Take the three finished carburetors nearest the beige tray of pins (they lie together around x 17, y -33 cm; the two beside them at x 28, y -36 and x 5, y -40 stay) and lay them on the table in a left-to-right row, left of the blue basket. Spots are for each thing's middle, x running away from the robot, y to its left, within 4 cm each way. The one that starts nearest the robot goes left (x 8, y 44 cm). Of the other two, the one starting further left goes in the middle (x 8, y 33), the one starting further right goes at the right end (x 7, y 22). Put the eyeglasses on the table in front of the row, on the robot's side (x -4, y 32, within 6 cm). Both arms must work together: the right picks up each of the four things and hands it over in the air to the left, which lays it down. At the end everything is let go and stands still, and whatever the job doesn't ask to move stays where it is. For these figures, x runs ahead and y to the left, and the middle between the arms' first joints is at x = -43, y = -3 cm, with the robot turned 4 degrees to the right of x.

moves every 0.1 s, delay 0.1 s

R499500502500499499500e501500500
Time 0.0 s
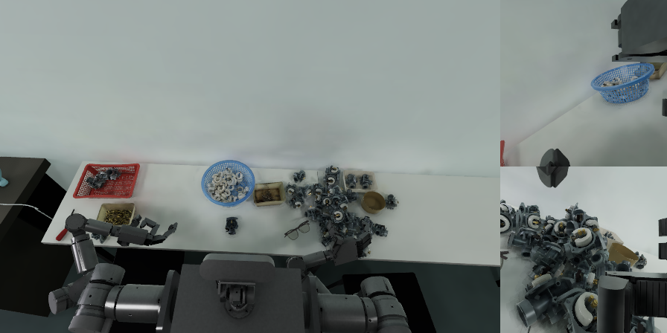C555 R608779363503536593405473513124e587780271 L395775371505534594600501495129e354763297

R499498509499496498500e506501503 L501502499
R496496517498492496505e512502504 L500501499
R493494523498489494500e516502506 L500501499
R489493529497485491500e521502507
R485492533497482489500e526501509
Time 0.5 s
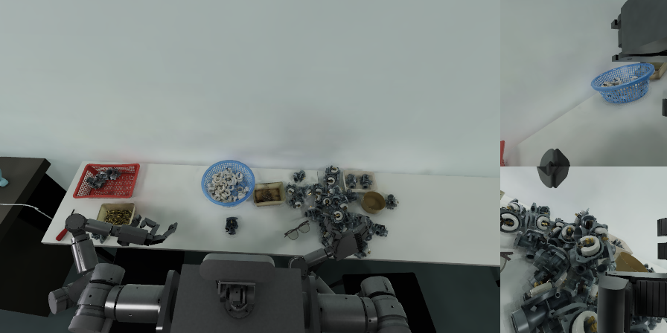C555 R605778371492540591402481500123e592780272 L395775371505534594600501495129e354763297

R480492535496480487500e529500511
R475493535495478484500e532498512
R470495532495476482500e535496513
R467498529494475481500e537494514
R465502524494475479500e538491515
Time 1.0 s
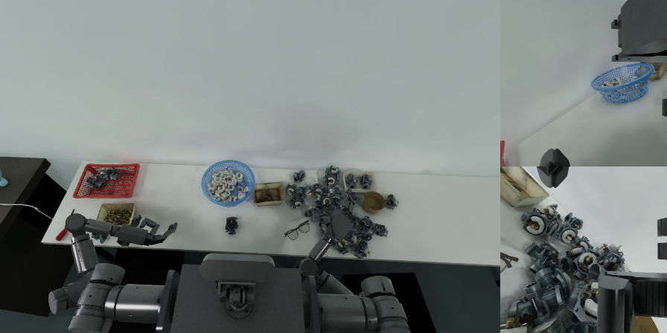C555 R591775389470556577409506460123e608779277 L395775371505534594600501495129e354763297

R463505517494474478500e539489516
R464509511494474477500e539486516
R467514505494475476500e538483516
R471517498494476476500e537481516
R475520492495476477500e535479515
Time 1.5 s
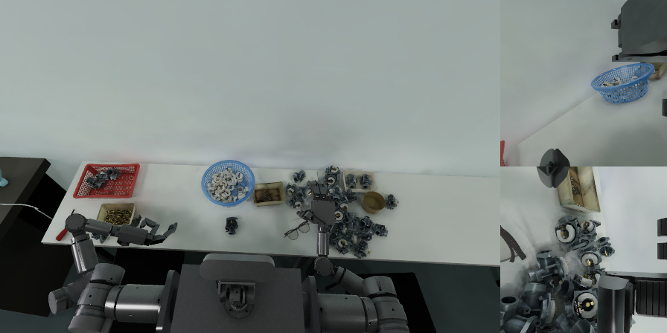C555 R571781396467580551448530420123e629772284 L395775371505534594600501495129e354763297

R481522487495477478500e533477514
R487523484495479479500e530477513
R493522482495480480500e527477512
R498521481496482482500e524477510
R501518482497485485500e520479509
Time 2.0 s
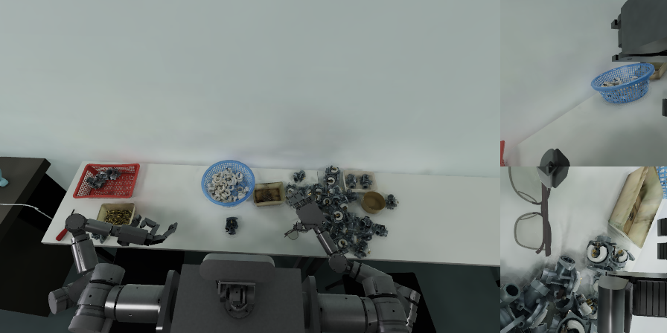C555 R561794386485594530499530405123e645761289 L395775371505534594600501495129e354763297

R504515484497487487500e516482508
R505511487497490489500e513484506
R505507492498493492500e509489505
R504503497499496497500e505493503
R503500501e502497501
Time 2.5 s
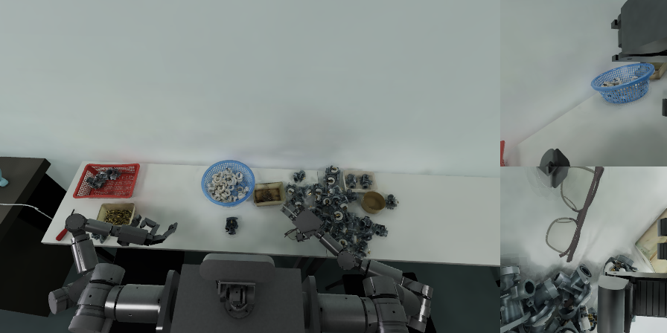C555 R561802378499598522524522405123e652753292 L395775371505534594600501495129e354763297

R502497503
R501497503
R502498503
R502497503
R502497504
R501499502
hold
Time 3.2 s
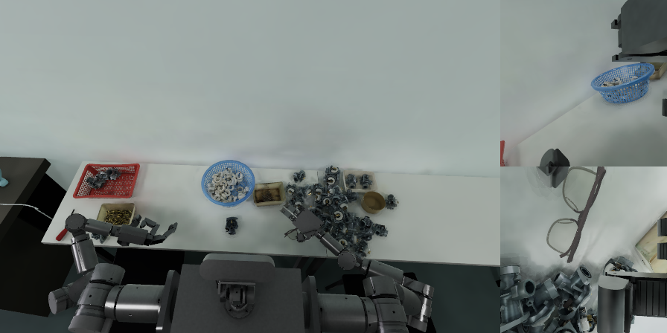C555 R562802378499597522525522406123e653753292 L395775371505534594600501495129e354763297

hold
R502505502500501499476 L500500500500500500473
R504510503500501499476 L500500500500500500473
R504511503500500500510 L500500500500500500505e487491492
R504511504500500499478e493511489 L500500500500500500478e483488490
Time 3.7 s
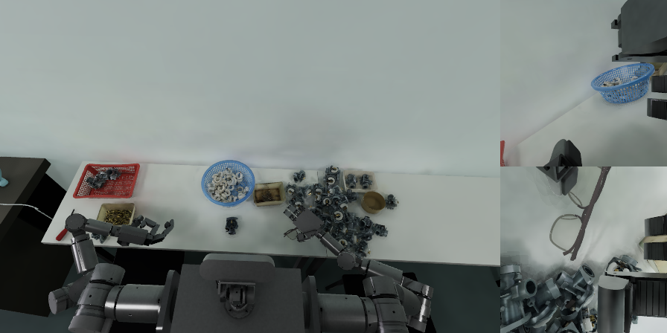C555 R563804379500597522524522405096e652754292 L395775371504534594600501495099e353763297

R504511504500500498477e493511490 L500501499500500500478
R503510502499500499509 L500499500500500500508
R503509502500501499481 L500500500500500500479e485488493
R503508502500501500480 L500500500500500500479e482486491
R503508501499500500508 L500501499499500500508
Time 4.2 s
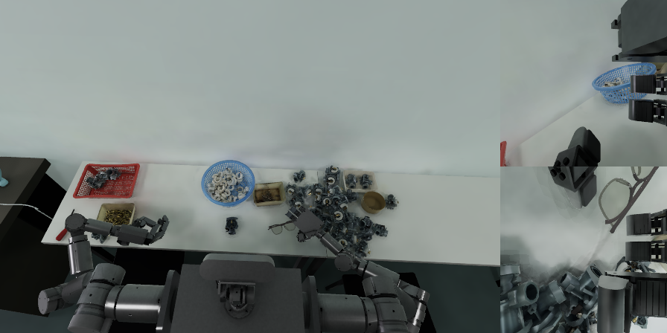C555 R565809380502598522524521405048e649757289 L394775371504533594600501495050e348759294

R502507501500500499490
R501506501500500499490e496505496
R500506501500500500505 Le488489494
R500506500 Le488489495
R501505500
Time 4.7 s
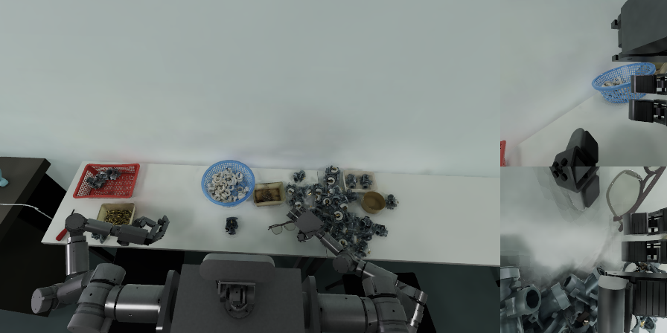C555 R566813381502598521524520405038e648759289 L394775371504534594600501495053e345757293

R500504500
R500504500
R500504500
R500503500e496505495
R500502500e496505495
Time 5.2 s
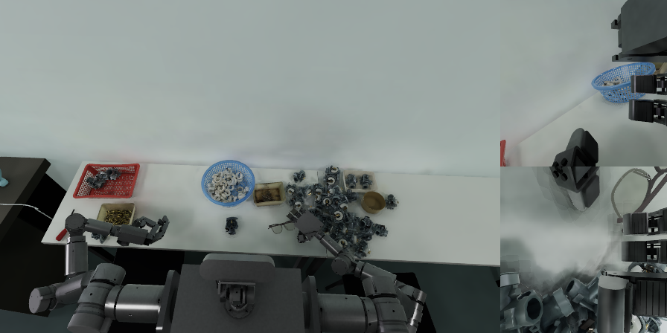C555 R566815381502598521523520405038e648759289 L394775371504534594600501495053e344756292

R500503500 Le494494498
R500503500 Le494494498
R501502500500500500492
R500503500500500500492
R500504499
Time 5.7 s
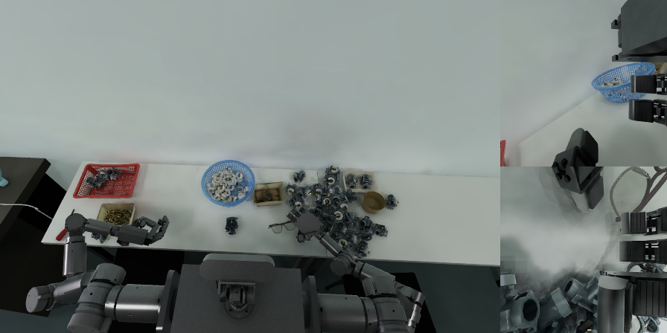C555 R566815382501598522523521405029e646760288 L394775371504534594600501495053e343754292

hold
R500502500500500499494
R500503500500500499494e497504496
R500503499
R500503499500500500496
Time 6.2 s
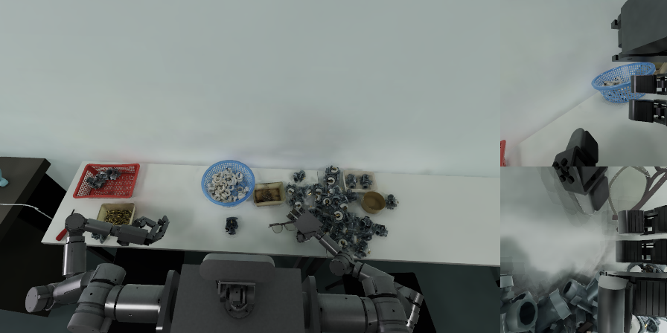C555 R565816382502597523523522405021e646761288 L394775371504534594600501495053e343754292

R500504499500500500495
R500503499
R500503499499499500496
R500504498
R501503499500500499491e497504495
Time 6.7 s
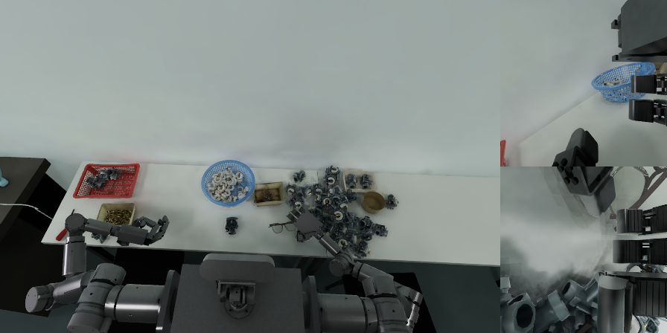C555 R565816382501597523523522405012e645761289 L394775371504534594600501495053e343754292

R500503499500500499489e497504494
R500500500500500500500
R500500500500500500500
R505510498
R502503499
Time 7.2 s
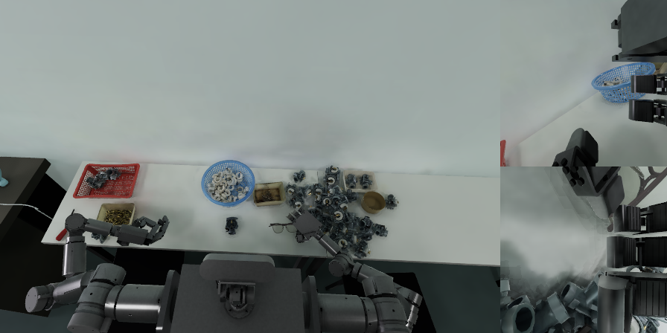C555 R565816382501597523523522405000e645762288 L394775371504534594600501495053e343754292

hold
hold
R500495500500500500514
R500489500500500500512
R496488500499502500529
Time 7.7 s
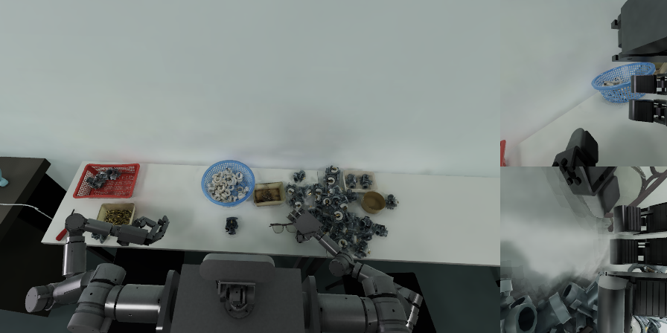C555 R565816382501598522523521405007e643763286 L394775371504534594600501495053e343754292

R494488501500504500523
R493488500499505502509
R491489498498505502500
R491491498498503502500
R493496500500505499526
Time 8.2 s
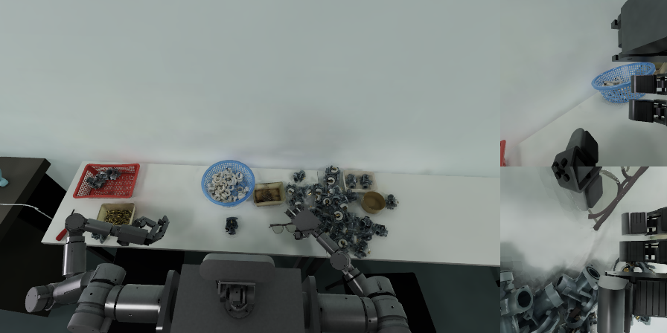C555 R562809382503598521517521404032e620775270 L394775371504534594600501495053e343754292

R490493502500507500526
R489493502500508500511
R488493502500507500500
R489493502500506500500
R490495502500507500523
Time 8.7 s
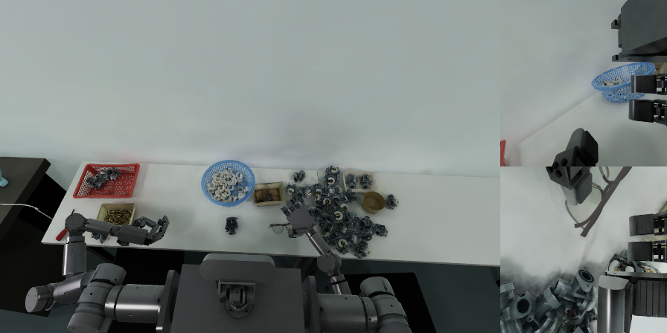C555 R558806383506598521505521402057e592779263 L394775371504534594600501495053e343754292

R490497502499507500523
R491497502500506501509
R493498501500505500500
R493498501500504500500
R493498501500504501500
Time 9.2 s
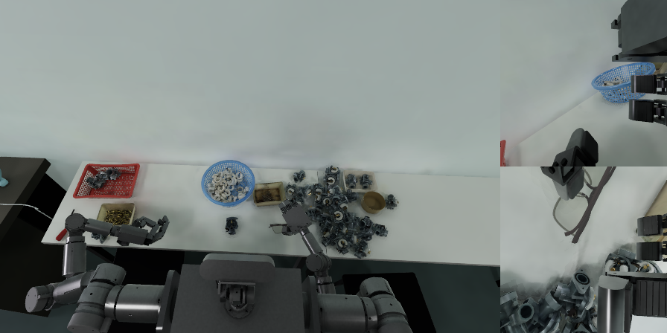C555 R553804385508598520494520402078e574775261 L394775371504534594600501495053e343754292

R495498501500504500500
R496498501500503500500
R496499501500503500520
R496500501500503500521
R496500501499503500509
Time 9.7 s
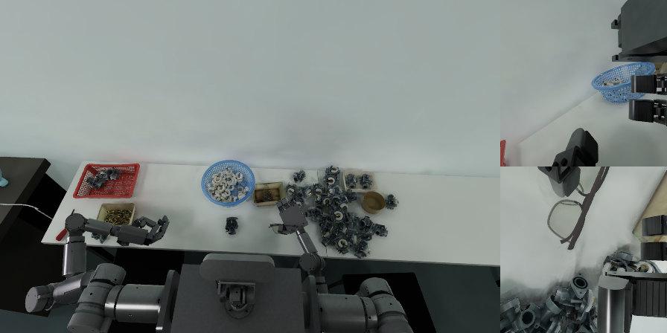C555 R551803385509598519488520403093e566772260 L394775371504534594600501495053e343754292

R496500501500503500500
R497499501500503500500e498499498
R498499500e498499498
R499499501501502499500
R497500500
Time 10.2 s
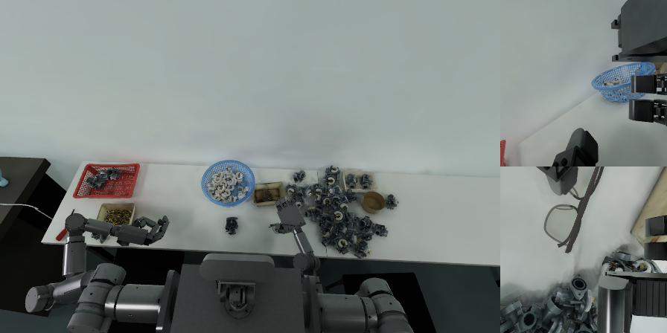C555 R549803386511598519484520403097e562770260 L394775371504534594600501495053e343754292

R498500500500502500500
R498500501
R498500501500502500500
R498500500
R498499500500502500500
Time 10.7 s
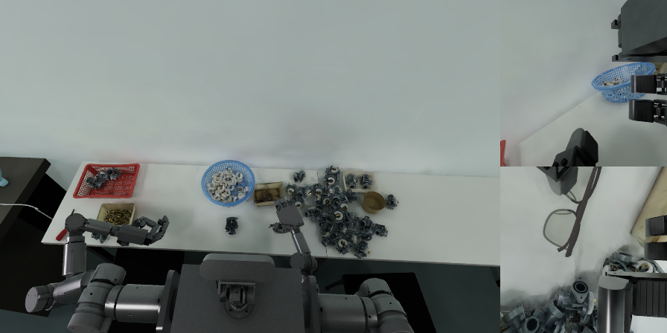C555 R548803386511598518481520404097e558768259 L394775371504534594600501495053e343754292

R498500500
R498500501500502500500e499499500
R498500501500502500500
R499500501500502499500
R499500500
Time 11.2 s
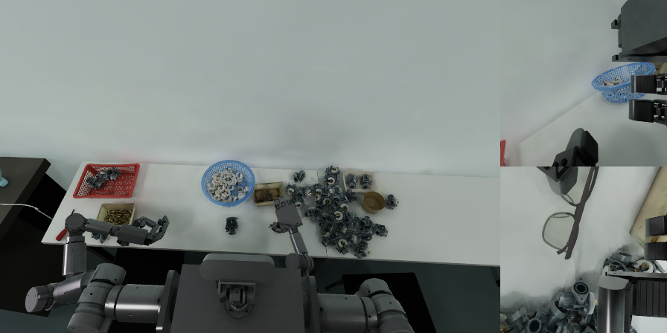C555 R546803386512598518477520405097e557766259 L394775371504534594600501495053e343754292

hold
hold
hold
R503505499
R505511497500498500500
R504510498
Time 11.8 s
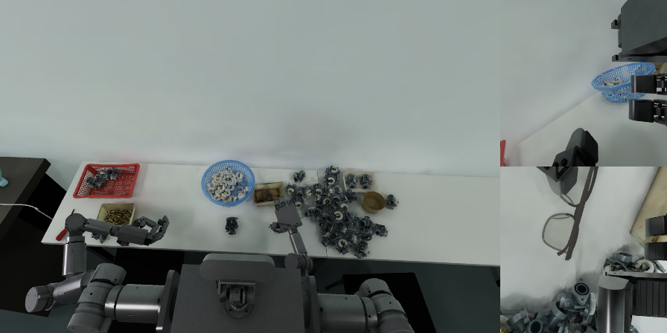C555 R547804386512598518477520405097e557766259 L394775371504534594600501495053e343754292

R504509498500499500477
R505509498500499500477
R505508498500498500509
R504507498500498500480
R504508498500499500480
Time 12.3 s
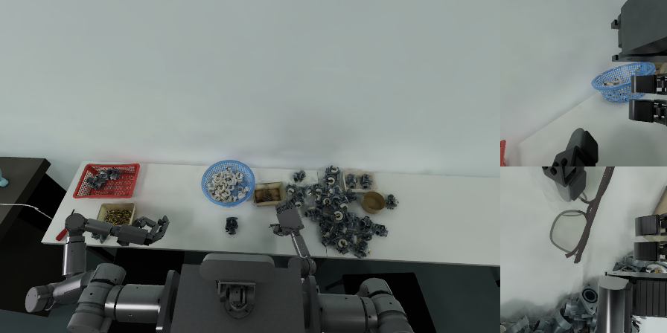C555 R549809384511598518480520404059e564771258 L394775371504534594600501495053e343754292

R503505499500499500510
R501504500500500500490
R501506500500500500489
R501506499500500500505
R501505500
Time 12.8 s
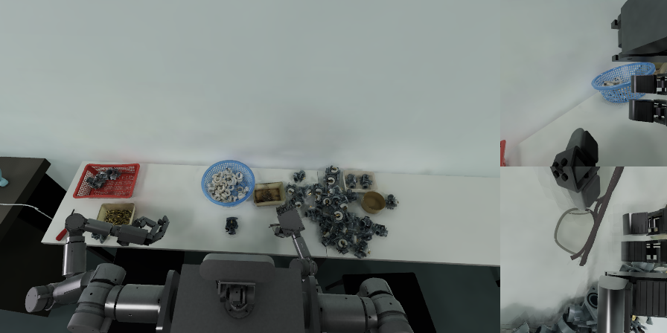C555 R550812384511598518481520404037e568772258 L394775371504534594600501495053e343754292

R500505500
R500504500
R500504500
R500503500
R500503500
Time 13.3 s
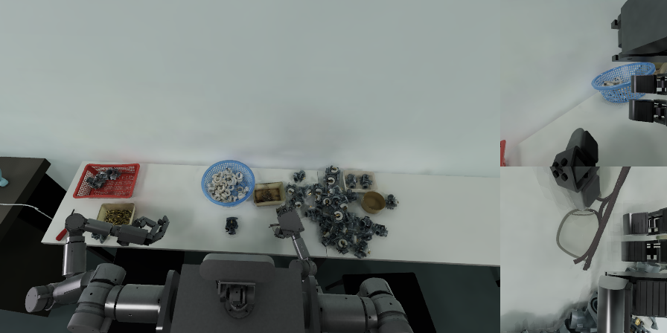C555 R550815384511598518481520404038e570773258 L394775371504534594600501495053e343754292

R500503500
R500502500
R500502500
R500502500500500500492
R500502500500500500492
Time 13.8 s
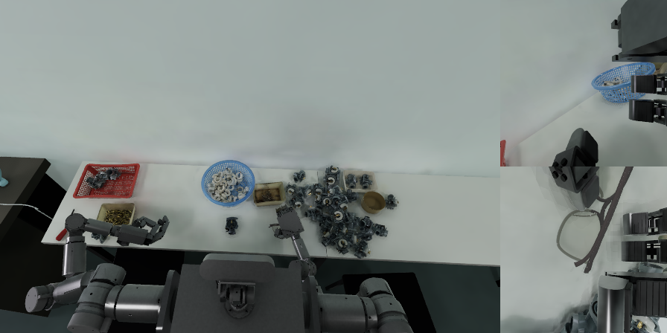C555 R549816384510598518481520404035e571773259 L394775371504534594600501495053e343754292

R501502500
hold
R500501500500500500494
R500502500500500500494
R500503500
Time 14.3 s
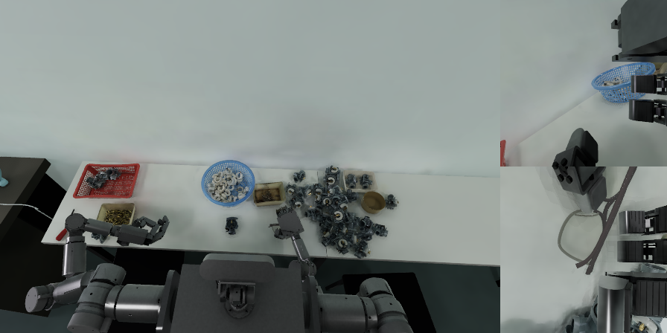C555 R549817384510598518481520404023e571774259 L394775371504534594600501495053e343754292

R500502501500500500495
R500502501500500500495
hold
R500501500500500500496
R500502500
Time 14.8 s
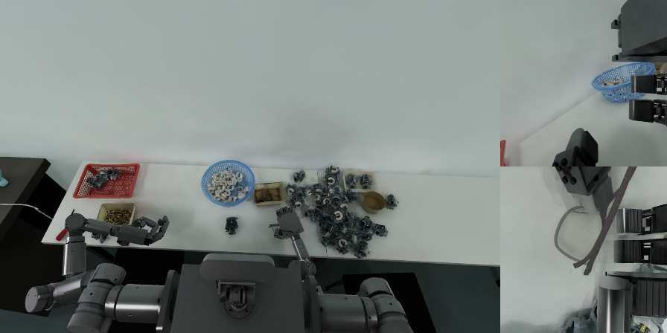C555 R549818384510598518481520404015e572774259 L394775371504534594600501495053e343754292

R501501500500500500489
R501500500500500500490
hold
hold
hold
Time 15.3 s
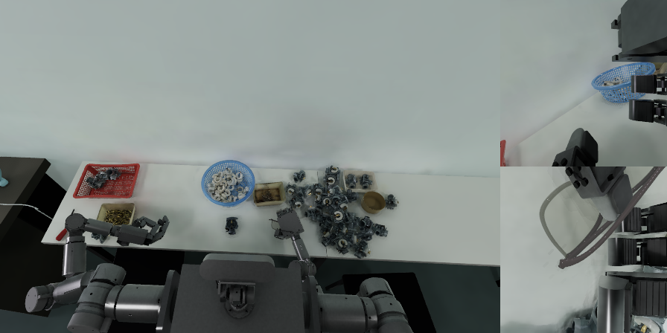C555 R550818384510598518481520404000e573774259 L394775371504534594600501495053e343754292

hold
hold
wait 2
R500487500502498501500e508502497
R499463499506494503500e519505493
R499460497506493503500e521505493
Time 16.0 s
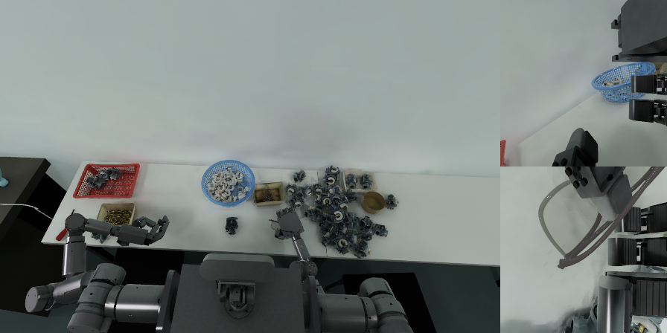C555 R549814384508598520483521404000e574775259 L394775371504534594600501495053e343754292

R500482498503496500500e511502497
R501498499
hold
hold
hold
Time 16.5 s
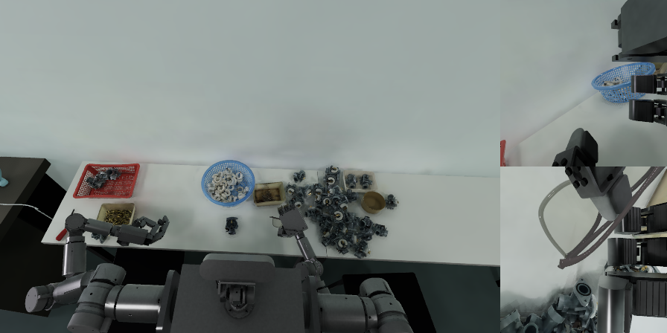C555 R550806384506596526487526404000e579776258 L394775371504534594600501495053e343754292

hold
R493497501500500504500e499500502
R475487504500498513500e498501507
R455474507499496523500e498503515
R439462507498494532500e497503521
R431451505497491537500e498503526
R428443500494489540500e498503529
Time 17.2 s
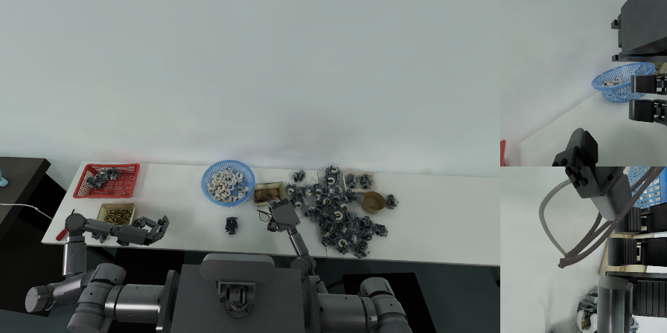C555 R528793386465591523486519403000e578777264 L394775371504534594600501495053e343754292

R433440495493488539500e496501529
R439440490490487539500e498500529
R451447489491488532500e497499527
R461455488490488528500e498498522
R474468491492491519500e498498517
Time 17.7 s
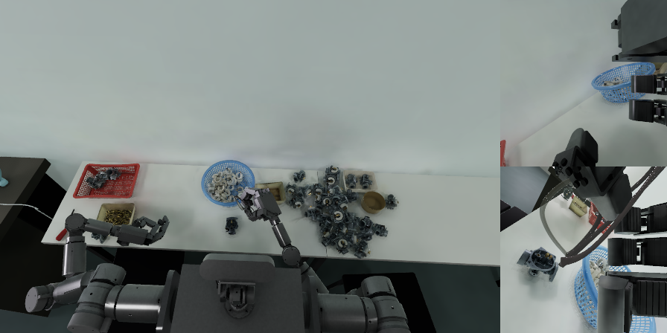C555 R495763383412547498502500400000e578777278 L394775371504534594600501495053e343754292

R485481494495495512500e499499510
R495493498498498504500e500499504
hold
hold
hold
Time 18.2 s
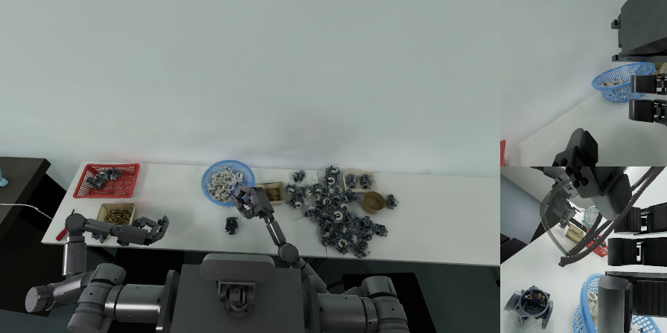C555 R489756381406533489510494401000e578777282 L394775371504534594600501495053e343754292

hold
hold
hold
L502501500499499499500e502502500
L510504501497498497500e508508499
L521507502495496494500e516516499
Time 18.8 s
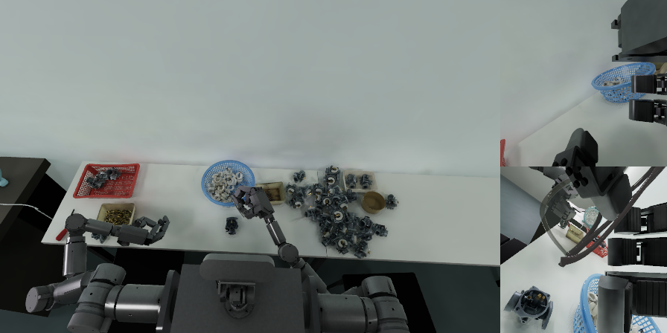C555 R489756381406533489510494401000e578777282 L395776371504535593600500496053e345756291

L531509503493493491500e525523498
L542508503491492488500e533528498
L552503504490493485500e541530501
L561495505489493484500e548529504
L568486505488494482500e555526505
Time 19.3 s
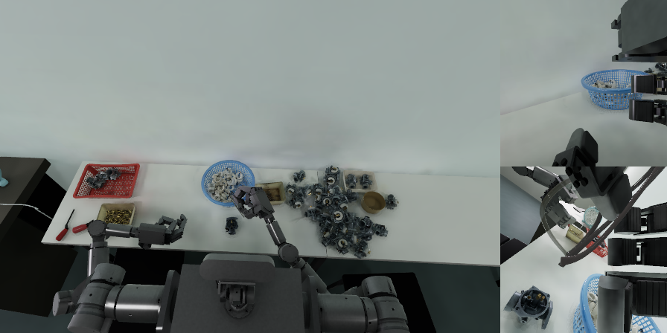C555 R489756381406533489510494401000e578777282 L417779371502552586597479511053e361768291

L572475505489495480500e560522507
L574464504489497480500e563516509
L573453502489499479500e565510511
L567444500490499479500e564503511
L559439498491500480500e561498510
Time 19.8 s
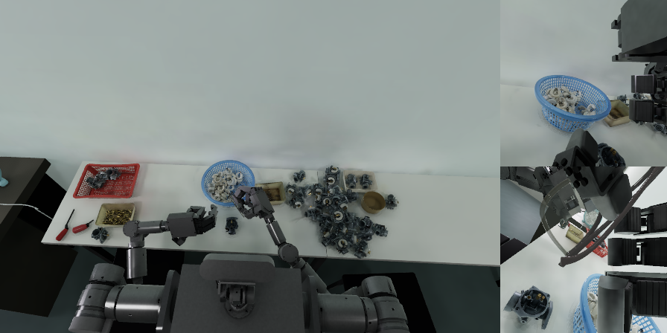C555 R489756381406533489510494401000e578777282 L456761371519568571583450525053e393777294

L550438496492502481500e555493510
L540440494494503483500e547490509
L530448493496503486500e538489507
L520461495497502490500e527491504
L510477497498501494500e515494502
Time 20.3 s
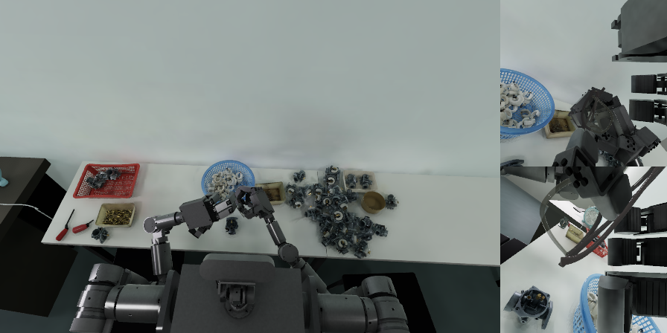C555 R489756381406533489510494401000e578777282 L478732368542568560566432531053e419774297

L503492499e505498501
hold
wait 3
L505508510497496501500e503500496
L516529529492489503500e508500487
L522547538489484506500e512499482
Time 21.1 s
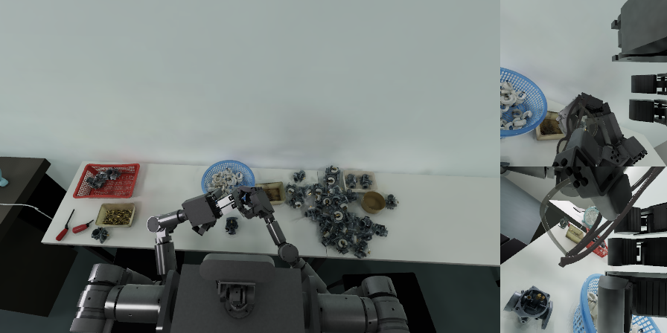C555 R489756381406533489510494401000e578777282 L482730371541569559563432537053e423772297

L518542527491488507500e510499485
L508519510496495503500e504499494
L502503502
L500500500
hold
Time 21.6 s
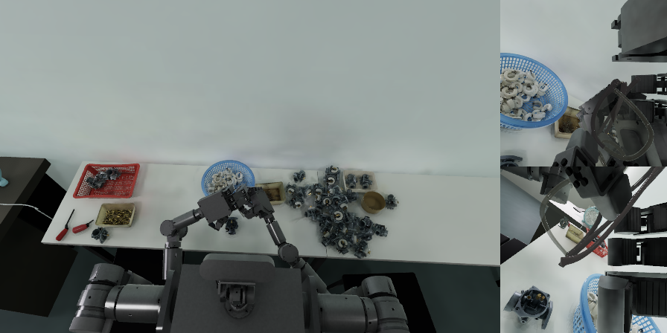C555 R489756381406533489510494401000e578777282 L488744380527578557562441552053e426772292

hold
L500500500500500500460
L500500500500500500460
L500500500500500500493
L500500500500500500486
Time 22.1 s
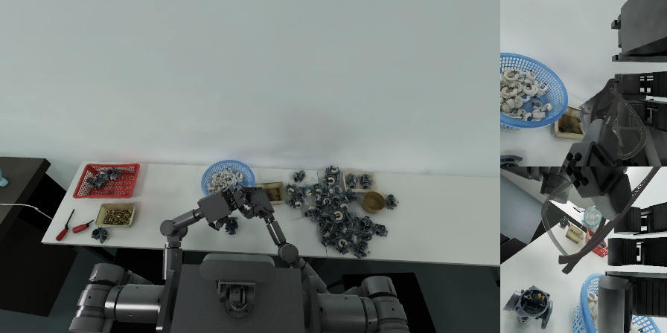C555 R489756381406533489510494401000e578777282 L488744380527578557562441552011e426772292

hold
hold
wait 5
R500500500500500500528
R500500500500500500528
R501499501500501501516
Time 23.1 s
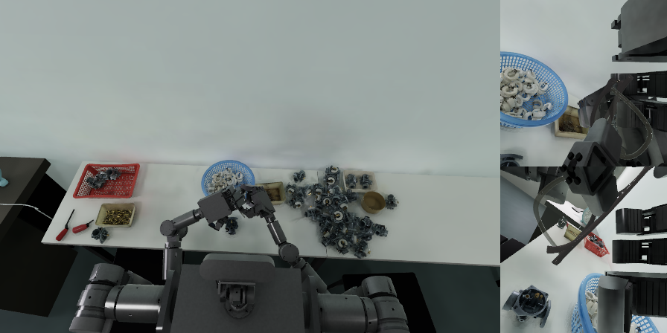C555 R490755382406532490509495401016e578777282 L488744380527578556562441552006e426772291

hold
hold
hold
hold
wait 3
R510496505e505501502
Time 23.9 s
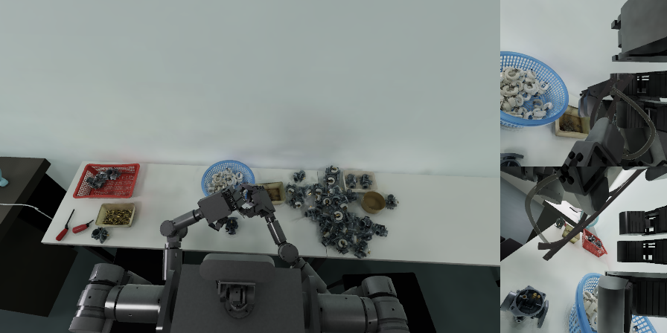C555 R490755383405531491508495400023e578777283 L488745380527578556562441552005e426772291

R531488516502501502500e510502503
R535485517502502503500e510502502
R518494509e505501501
R502497501
hold
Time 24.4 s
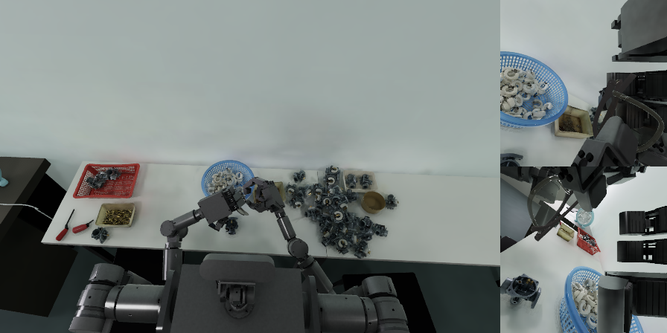C555 R500751387405530493506497400026e581777283 L489744380527578556562441552000e426772291

hold
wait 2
L492507504495497498500e499501496
L468526513484490494500e497505485
L437552519472480488500e494507470
L408575516463471483500e492508456
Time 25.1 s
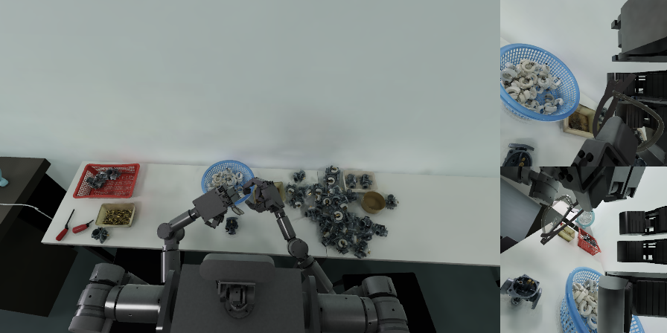C555 R500751387405530493507497400026e581777283 L478752384527585545551447568000e425773286

L386590501459465481500e490506447
L375591479462461482500e488501443
L375581460467461484500e488497443
L385564450474465487500e488493450
L409542453483473492500e490492461
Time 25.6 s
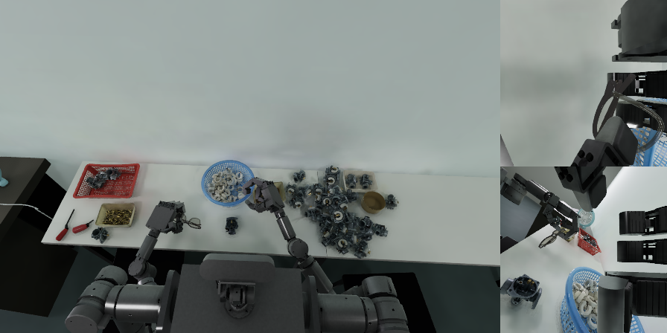C555 R500751387405530493507497400026e581777283 L416795378542591505481504598000e418775261

L446522468491484497500e494494476
L481508487496494499500e498497490
L497501498
hold
hold
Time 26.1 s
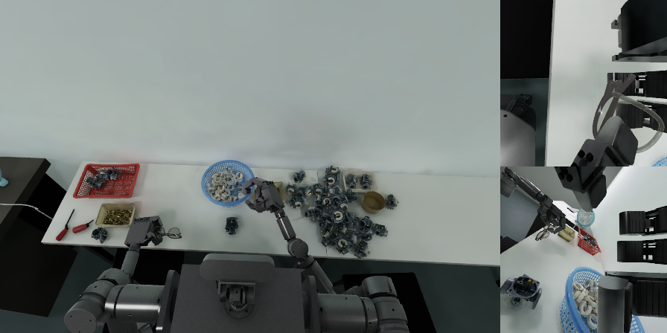C555 R500751387405530493507497400026e581777283 L396804367546589502462518591000e415772251

hold
L500509500e501500502
L499526500498500500500e500502505
L500527500497500499500e499502506
L501512500e500501503
L501502500
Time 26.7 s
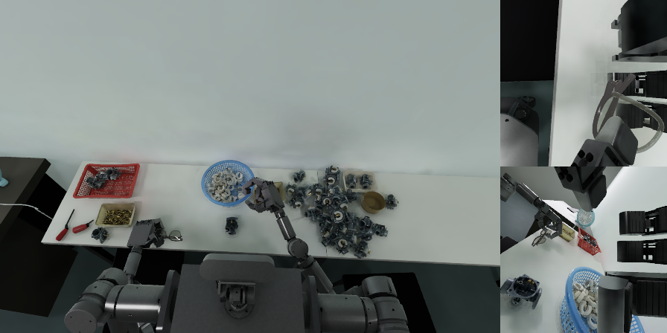C555 R500751387405530493507497400026e581777283 L395812367546589499461520590000e415773252

hold
hold
hold
L498498503500500500522
L495496506500500500522
L494495507500500501527
